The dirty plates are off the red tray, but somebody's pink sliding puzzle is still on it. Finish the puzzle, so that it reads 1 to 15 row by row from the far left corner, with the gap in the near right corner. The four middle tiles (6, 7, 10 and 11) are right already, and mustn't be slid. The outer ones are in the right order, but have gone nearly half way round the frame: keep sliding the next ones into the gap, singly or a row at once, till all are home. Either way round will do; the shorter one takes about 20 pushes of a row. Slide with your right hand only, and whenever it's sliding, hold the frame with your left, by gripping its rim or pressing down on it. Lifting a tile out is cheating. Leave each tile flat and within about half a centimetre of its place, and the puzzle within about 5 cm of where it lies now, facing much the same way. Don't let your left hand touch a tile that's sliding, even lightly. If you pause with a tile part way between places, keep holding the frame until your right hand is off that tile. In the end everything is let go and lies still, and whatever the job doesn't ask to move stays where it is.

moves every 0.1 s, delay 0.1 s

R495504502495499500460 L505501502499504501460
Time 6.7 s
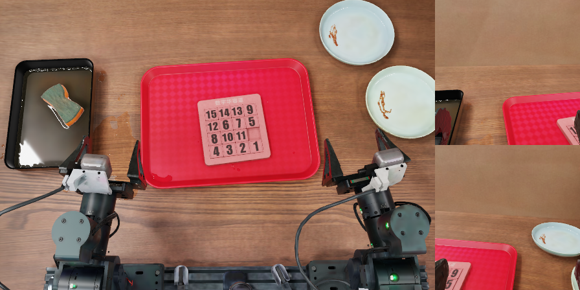C572 R561678310480501598598502520095 L452678308509505599600496491095

R490508503491497501460 L509501504497509503460
R484511505486496502460 L516503507496515505460
R482505506485496502460 L522500507496520507460
R479500508483497504460 L529498507497525508460
R478497511482497505475 L532494508498529509476
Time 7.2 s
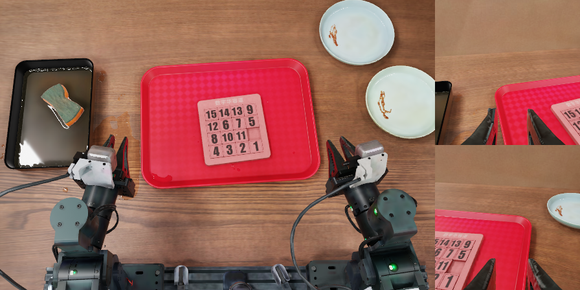C572 R555688311473523594596506526016 L455684310519516597598497481015

R475500513479497505493 L535492509499532509493
R473502514478496506500 L537494510499534510500
R469503515477496507500 L538498510500536511500
R467503516476495507500 L537499511501537511500
R463503516475494508500 L537502512502537510500
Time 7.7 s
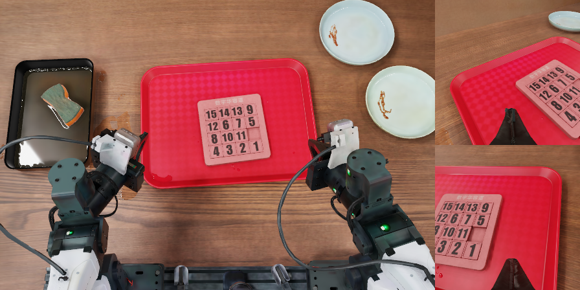C572 R545698314467557576594517528000 L466691314550533580585499447000

R460502517475493509500 L537505512503537510500
R458502516476492510500 L536509512503537509500
R458502517476492510500 L536511513504537509500
R463503518477494510500 L534512514505536508500
R467502521478496510500 L532512515507534507500
